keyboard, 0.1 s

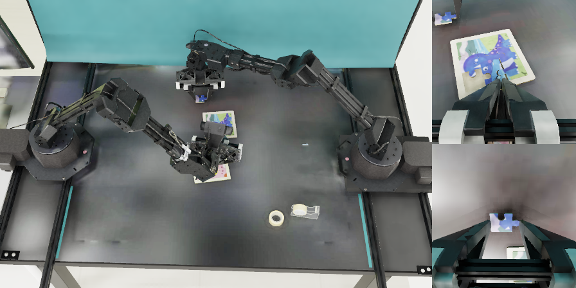R -42 1233 1017, 0 100 -1, 100 0 3, 35. L 23 1238 858, 22 42 88, 97 -3 -23, 0. Camera 1254, 0 83 56, 100 0 0

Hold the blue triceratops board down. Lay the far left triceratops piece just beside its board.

R> x35
